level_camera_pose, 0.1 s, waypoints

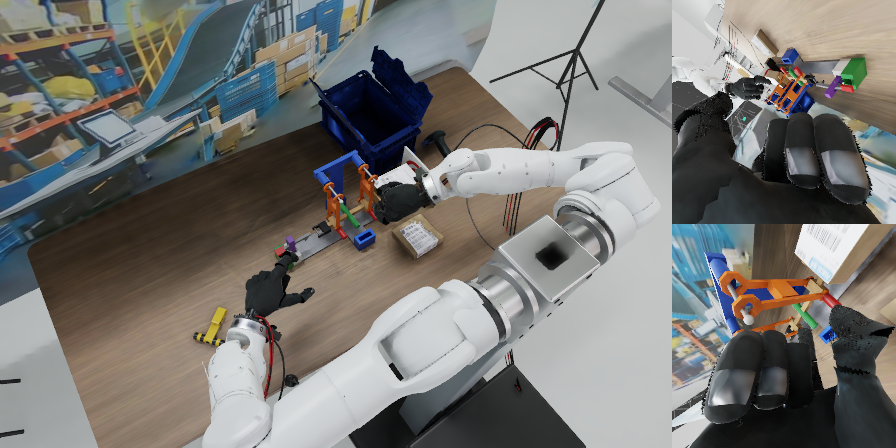R 134 1045 711, -18 90 39, 95 7 30, 27, tips -14 -121 191, -11 -166 191, -19 -128 102, 4 -122 105, 16 -120 95. L -84 973 461, 84 33 43, -42 -9 90, 67, tips -39 94 196, -37 180 201, -21 118 118, -1 114 120, 10 115 110. Camera 1187, 0 85 53, 100 0 0
R534761428482590539595507530027t500500500i500500500m500500500r500500500l500500500 L479743365584533543458491590067t500500500i500500500m500500500r500500500l500500500

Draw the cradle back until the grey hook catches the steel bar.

R521768421474587541586501551027 L479743366584533543458491590069t501501500i501499500
